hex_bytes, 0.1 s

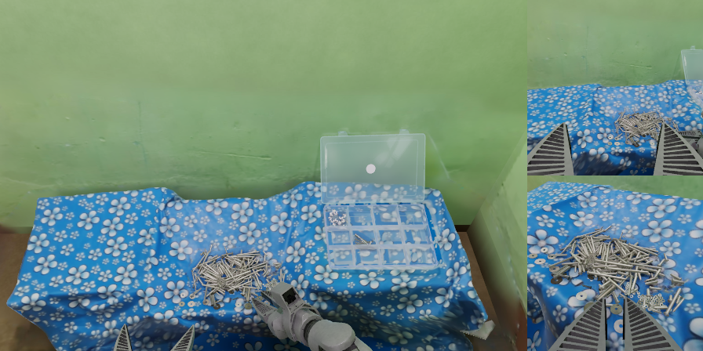R -26 1083 527, -50 61 61, 78 1 62, 23. L -217 838 341, 0 40 92, 100 2 -1, 119. Camera 1098, -1 75 66, 100 2 0

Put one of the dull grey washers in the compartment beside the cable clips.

80F800806800800800CFF800800800800800800023
